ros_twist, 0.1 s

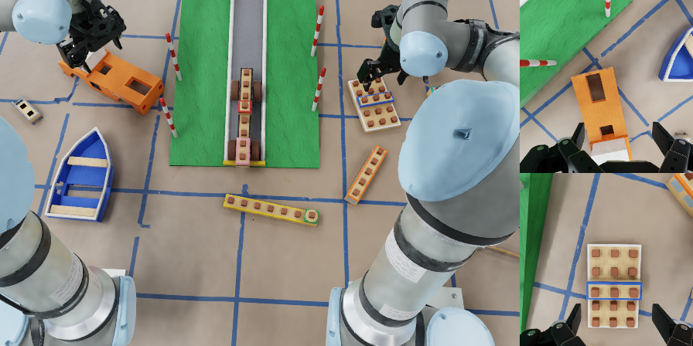R 592 -329 91, 0 0 -100, 26 -97 0, 87. L 568 333 171, 3 3 -100, -77 63 0, 87. Camera -4 -44 900, 39 1 -92, 5 -100 1

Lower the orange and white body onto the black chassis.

right_twist: {linear: {x: 0.000, y: 0.000, z: 0.000}, angular: {x: 0.00, y: 0.00, z: 0.00}}
right_gripper: {position: 0.087}
left_twist: {linear: {x: 0.040, y: 0.045, z: -0.006}, angular: {x: -0.05, y: 0.03, z: 0.12}}
left_gripper: {position: 0.088}
